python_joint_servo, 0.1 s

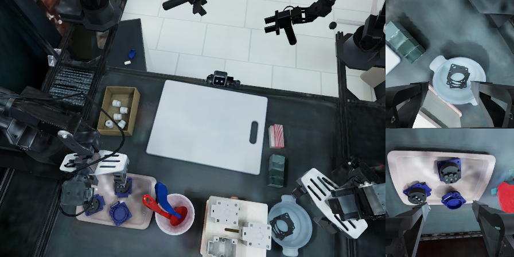R joints -6 -28 54 -25 53 93, 94 -255 110, 34 15 -93, -11 99 11, 60. L joints 20 -22 42 1 69 152, 79 250 134, 0 0 -100, 68 73 0, 60. Camera 153 -24 769, -34 -5 -94, -15 99 0
right.servo_j([-0.104, -0.481, 0.945, -0.439, 0.933, 1.623])
right.gripper.move(0.060)
left.servo_j([0.354, -0.387, 0.738, 0.021, 1.209, 2.645])
left.gripper.move(0.060)

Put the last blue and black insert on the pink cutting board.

right.servo_j([-0.138, -0.564, 0.883, -0.400, 1.045, 1.536])
right.gripper.move(0.061)
left.gripper.move(0.061)
